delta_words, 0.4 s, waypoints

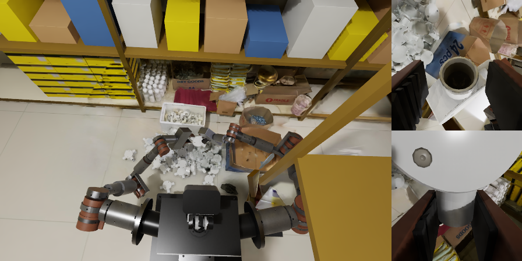R 65 1202 608, -48 74 47, -73 -64 24, 23. L -13 1196 581, 61 70 38, 51 -71 49, 42. Camera 1607, 2 88 47, 100 -2 0

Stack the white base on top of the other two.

R right 0 tipaway 0 close 23 L tipaway 0 close 42
